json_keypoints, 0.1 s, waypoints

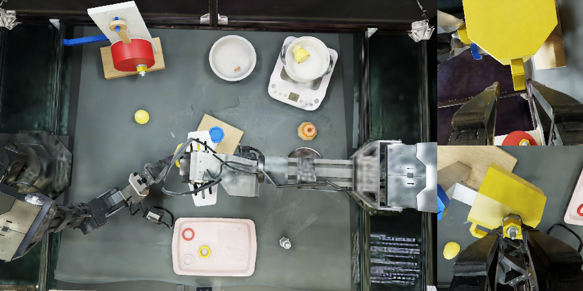R 8 20 134, -1 2 -100, -99 -11 1, 20. L 34 92 78, 58 -82 -4, 5 9 -99, 33. Camera 3 -17 860, 9 -1 -100, 3 -100 1
{"right": {"points": [8.7, 17.1, 253.7, 27.7, 22.4, 133.6, -12.3, 17.8, 133.9]}, "left": {"points": [-34.9, 190.0, 82.5, 35.7, 94.3, 51.3, 32.8, 89.8, 104.4]}}

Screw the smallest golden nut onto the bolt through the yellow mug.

{"right": {"points": [8.7, 17.1, 253.5, 35.6, 23.0, 133.5, -19.0, 16.6, 133.5]}, "left": {"points": [-34.8, 190.1, 82.8, 35.8, 94.4, 51.3, 32.8, 89.8, 105.3]}}
